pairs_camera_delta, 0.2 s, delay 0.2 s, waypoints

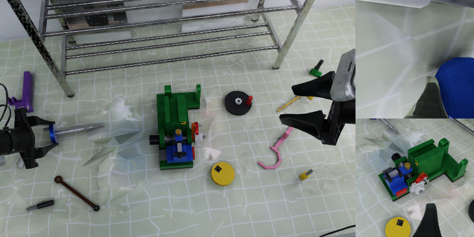R 208 -26 485, -71 -7 70, 47 -79 40, 60. L -334 42 709, 37 -9 93, -18 -98 -2, 52. Camera 676, 0 -48 -88

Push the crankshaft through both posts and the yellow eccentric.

R: position x=-6 y=+20 z=+15 rotation rx=-1.2 ry=+2.8 rz=-6.3 | L: position x=+4 y=-12 z=-21 rotation rx=+0.3 ry=+0.8 rz=+0.3 grip=-41
